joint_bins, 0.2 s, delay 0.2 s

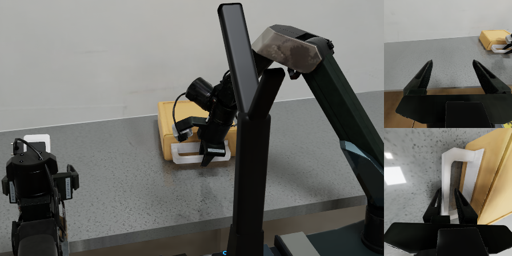R joints 40 125 -76 12 -7 -48, 354 -51 33, 34 20 -92, 94 -10 33, 28. L joints 0 2 0 0 -2 4, 130 327 183, 99 -3 -12, -3 -100 -6, 89. Camera -750 273 695, 86 -23 -45, -26 -97 0

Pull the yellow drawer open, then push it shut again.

128 126 130 128 129 128 81 128 128 128 128 128 128 255
